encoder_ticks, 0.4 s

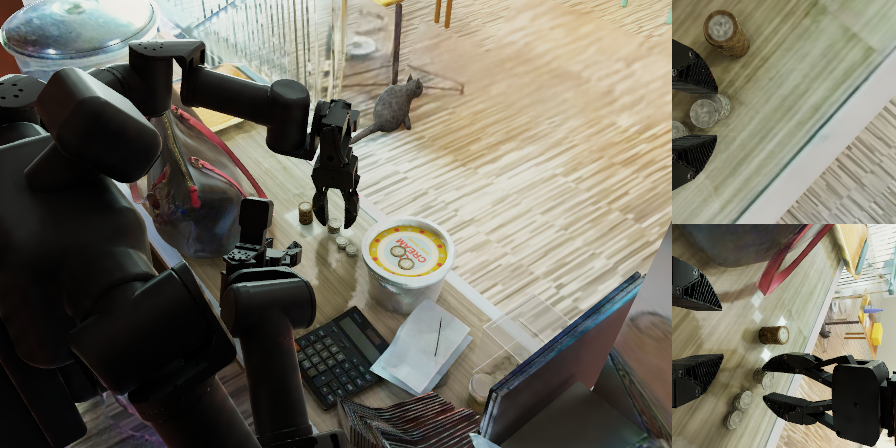R joints -14 -30 48 -141 -54 55 -43, 355 76 68, 67 55 -50, 64 -77 0, 39. L joints -83 31 -90 -86 170 -5 83, 507 102 36, 0 0 -100, 65 -76 0, 37. Camera -88 -688 936, 44 59 -68, 79 -61 -1
1887,1707,2589,440,1428,2674,1564,39,1108,2405,1021,1075,3984,1990,2991,37

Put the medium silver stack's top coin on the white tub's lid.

1887,1707,2589,440,1428,2674,1564,40,1108,2405,1021,1075,3984,1990,2991,22
